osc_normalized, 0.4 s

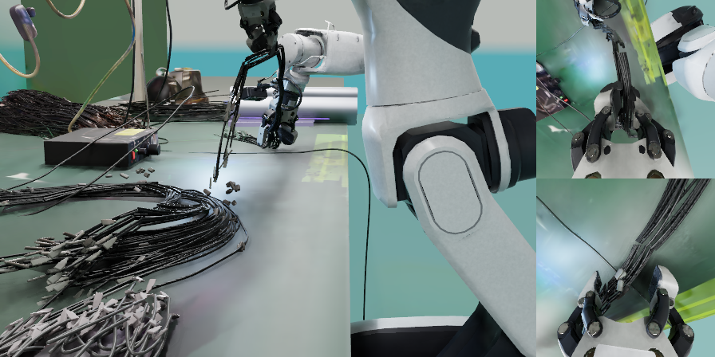R 254 -370 24, 29 -16 -94, -68 -73 -9, 83. L 256 -124 263, -22 -34 -91, -88 47 4, 8. Camera 194 1339 292, 4 -98 -21, -100 -4 0

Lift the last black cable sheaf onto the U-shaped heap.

[0.002, -0.001, -0.034, 0.001, -0.006, 0.004, 0.29, 0.000, 0.000, 0.000, 0.000, 0.000, 0.000, 1.00]
